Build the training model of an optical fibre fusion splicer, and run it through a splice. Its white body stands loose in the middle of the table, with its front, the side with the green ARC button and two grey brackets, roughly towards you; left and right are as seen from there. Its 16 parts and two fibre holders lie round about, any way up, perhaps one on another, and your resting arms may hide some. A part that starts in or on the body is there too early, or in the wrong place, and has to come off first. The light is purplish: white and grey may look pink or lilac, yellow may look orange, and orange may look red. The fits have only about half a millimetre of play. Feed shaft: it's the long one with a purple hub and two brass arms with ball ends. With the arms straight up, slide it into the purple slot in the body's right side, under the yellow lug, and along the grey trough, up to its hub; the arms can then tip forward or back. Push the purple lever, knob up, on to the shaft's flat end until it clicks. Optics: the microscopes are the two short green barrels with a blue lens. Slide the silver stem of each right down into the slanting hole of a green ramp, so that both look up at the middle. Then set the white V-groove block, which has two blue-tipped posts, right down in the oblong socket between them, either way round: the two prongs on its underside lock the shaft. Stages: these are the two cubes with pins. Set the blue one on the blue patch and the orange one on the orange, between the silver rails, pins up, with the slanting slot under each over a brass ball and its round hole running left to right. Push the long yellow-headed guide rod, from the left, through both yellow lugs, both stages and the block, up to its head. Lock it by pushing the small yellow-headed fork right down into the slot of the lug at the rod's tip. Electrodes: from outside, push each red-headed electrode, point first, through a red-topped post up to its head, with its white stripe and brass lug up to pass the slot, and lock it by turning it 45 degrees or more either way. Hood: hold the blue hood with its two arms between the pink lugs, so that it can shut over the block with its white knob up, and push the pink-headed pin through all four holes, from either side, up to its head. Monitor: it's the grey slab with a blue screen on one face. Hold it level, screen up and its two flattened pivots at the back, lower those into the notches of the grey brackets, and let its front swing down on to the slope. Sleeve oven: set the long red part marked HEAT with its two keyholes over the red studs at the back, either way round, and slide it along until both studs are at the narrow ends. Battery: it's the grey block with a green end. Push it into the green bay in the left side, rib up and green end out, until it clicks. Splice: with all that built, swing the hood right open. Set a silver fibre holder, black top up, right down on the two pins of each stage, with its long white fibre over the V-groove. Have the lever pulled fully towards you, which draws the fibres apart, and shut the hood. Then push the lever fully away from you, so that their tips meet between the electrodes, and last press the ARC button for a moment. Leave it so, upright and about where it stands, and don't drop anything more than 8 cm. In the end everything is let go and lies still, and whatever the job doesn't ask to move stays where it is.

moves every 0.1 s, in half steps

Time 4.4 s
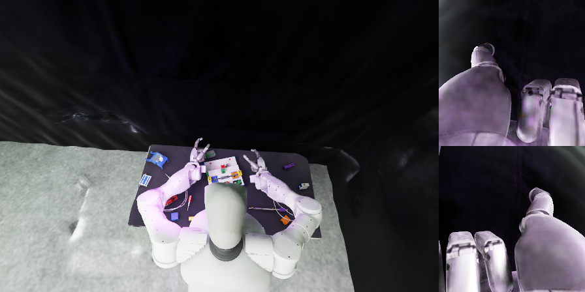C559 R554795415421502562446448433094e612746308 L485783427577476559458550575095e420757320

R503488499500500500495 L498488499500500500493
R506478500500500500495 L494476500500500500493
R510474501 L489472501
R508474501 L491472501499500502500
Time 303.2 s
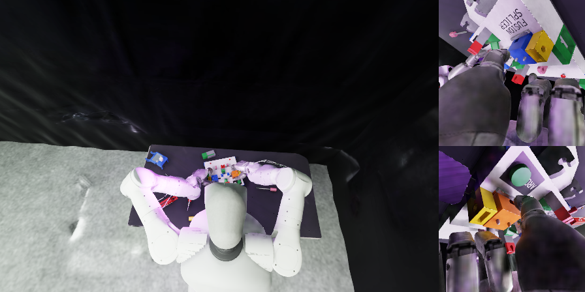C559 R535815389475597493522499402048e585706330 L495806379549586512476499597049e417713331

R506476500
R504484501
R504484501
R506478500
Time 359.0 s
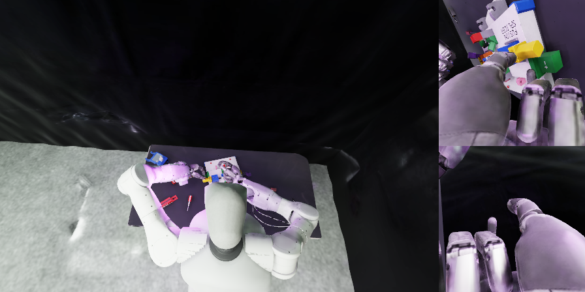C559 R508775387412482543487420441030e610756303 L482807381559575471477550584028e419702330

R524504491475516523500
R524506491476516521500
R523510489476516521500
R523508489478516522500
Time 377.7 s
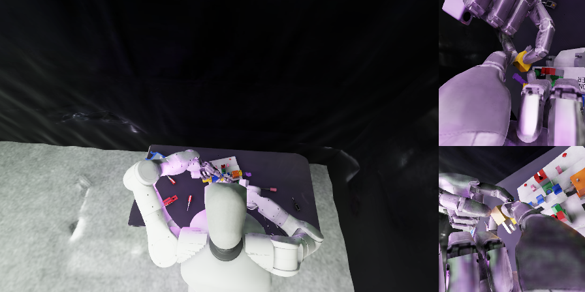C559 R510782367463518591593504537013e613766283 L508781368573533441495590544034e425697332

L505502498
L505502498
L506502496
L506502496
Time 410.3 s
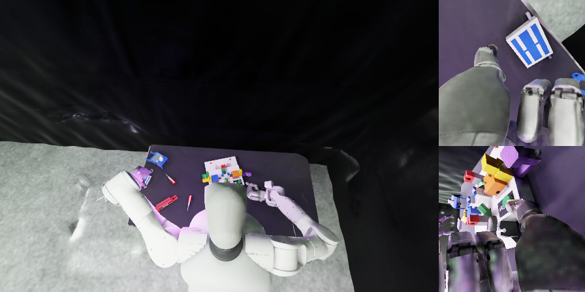C559 R548810369452530583588523542025e623755278 L388818380475597507512496599083e408701321

hold
hold
L497512503
L492522504
L491526501501502498500
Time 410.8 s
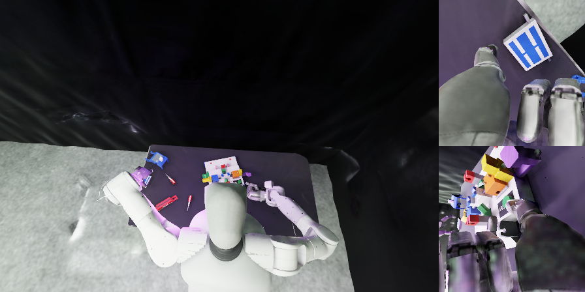C559 R548810369452530583588523542025e623755278 L387820381475597507513496599083e407703321

L493528502
L496518499
L496516499
L493520502
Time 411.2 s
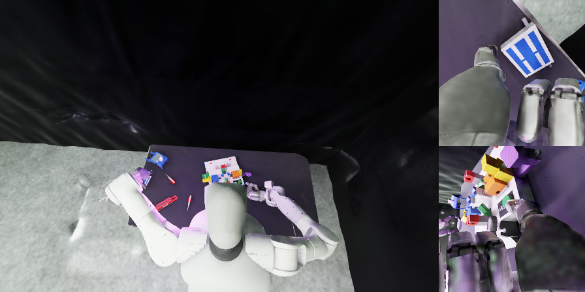C559 R548810369452530583588523542025e623755278 L385825381476597508514495599083e407708322

L494522500
L496518501
L496516499
L498508499500500500478
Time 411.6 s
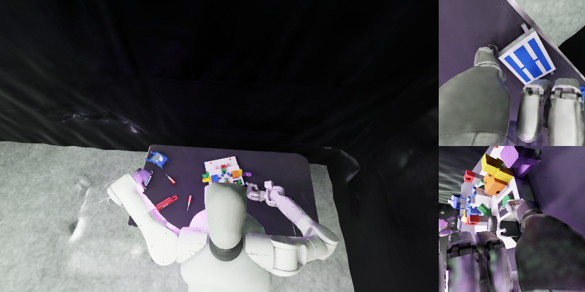C559 R548810369452530583588523542025e623755278 L385828381476597508514496599078e407712323

L500502500500500500478
L500500500500500500493
L500500500
hold
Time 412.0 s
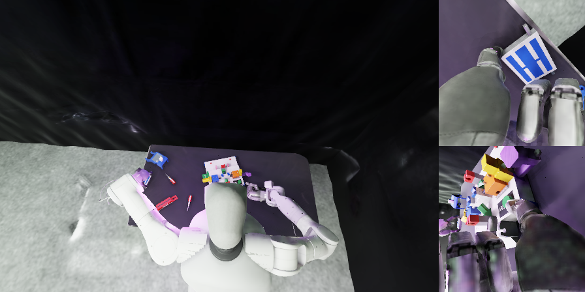C559 R548810369452530583588523542025e623755278 L385828382476597508514495599071e407711323

hold
L500500500500500500506
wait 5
L501502498500500500519
L501502498500500500519
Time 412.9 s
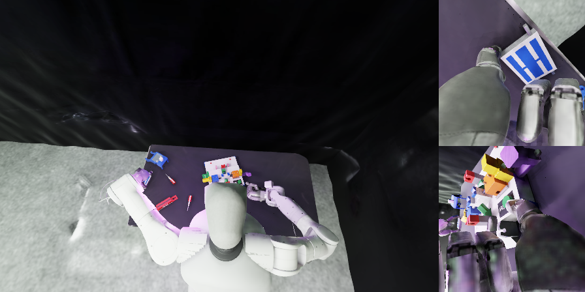C559 R548810369452530583588523542025e623755278 L385828381476597508514495599079e407711323

L503488499500500500508
L506476500
L506472500
L504478499
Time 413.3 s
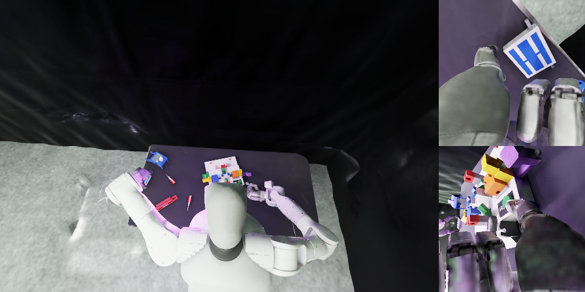C559 R548810369452530583588523542025e623755278 L386824381476597508514495599083e407708322

L506478500
L507474498
L506472500
L504478501
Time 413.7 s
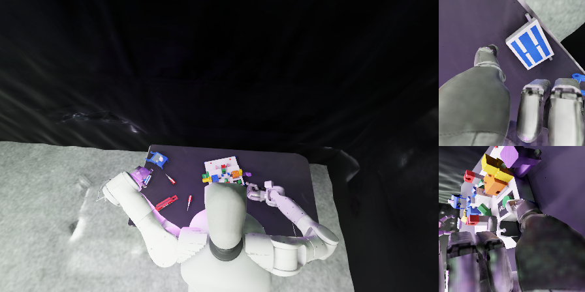C559 R548810369452530583588523542025e623755278 L387818381476597508514495599083e407702321

L502490501
hold
hold
hold
L497500501497512501500
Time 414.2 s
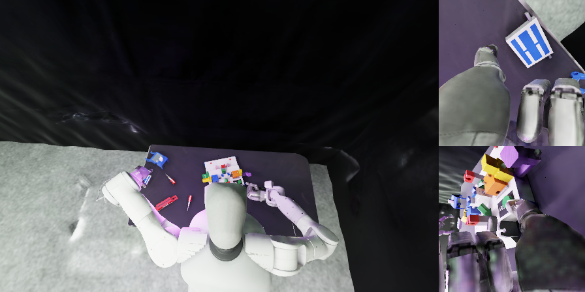C559 R548810369452530583588523542025e623755278 L387818381476597508516496599083e407702321

L495500502493526502500
L492500504491528501500
L495500502493528502500
L495500502493528502500
